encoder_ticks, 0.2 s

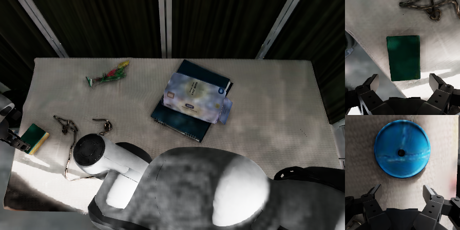R joints 25 24 27 -130 -22 150 117, 311 179 45, 0 0 -100, -100 5 0, 70. L joints 37 11 -1 -140 1 151 20, 392 532 74, -2 0 -100, -50 -87 1, 85. Camera 202 7 857, 38 1 -93, 7 -100 1
2333,2320,2359,563,1800,3755,3384,70,2466,2176,2034,451,2059,3765,2273,85

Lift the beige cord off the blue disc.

2350,2345,2343,581,1782,3762,3403,70,2471,2189,2033,459,2055,3775,2290,85
